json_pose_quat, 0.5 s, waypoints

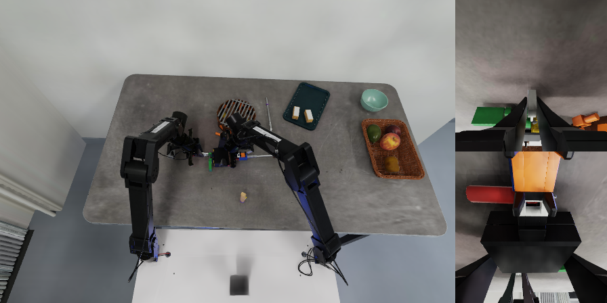R 385 66 28, -4 51 -86, -100 -9 -1, 76. L 399 145 19, 2 -51 -86, 100 6 -2, 9. Camera -126 47 979, 49 -1 -87, 1 -100 2
{"right": {"position": [0.385, 0.066, 0.028], "rotation": [0.181, -0.711, 0.652, 0.191], "gripper": 0.076}, "left": {"position": [0.399, 0.145, 0.019], "rotation": [0.186, 0.660, 0.704, -0.186], "gripper": 0.009}}

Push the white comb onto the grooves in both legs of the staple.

{"right": {"position": [0.383, 0.068, 0.024], "rotation": [0.178, -0.718, 0.646, 0.188], "gripper": 0.035}, "left": {"position": [0.401, 0.141, 0.022], "rotation": [0.188, 0.659, 0.704, -0.185], "gripper": 0.000}}
